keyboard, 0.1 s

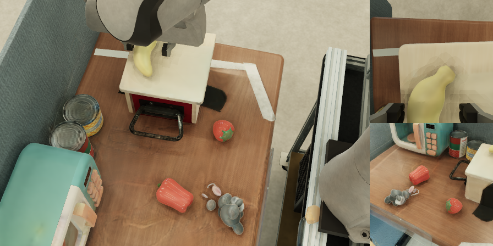R -66 671 486, -2 99 -12, 98 -1 -19, 54. Camera 796, 0 89 45, 100 0 0

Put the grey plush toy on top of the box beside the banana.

-
